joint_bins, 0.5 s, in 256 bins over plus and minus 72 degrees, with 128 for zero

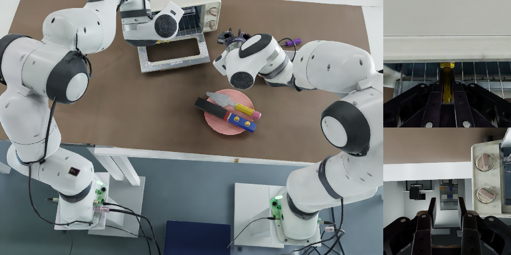R joints 8 1 21 -132 -117 150 -45, 584 -130 157, 90 0 -44, 1 100 3, 32. L joints -21 13 -9 -119 65 151 -95, 634 163 92, 62 16 -77, 26 -96 1, 12. Camera -223 -1 1111, 38 1 -92, 7 -100 2

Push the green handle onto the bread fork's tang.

128 130 128 129 122 125 129 93 128 128 128 128 128 128 128 9
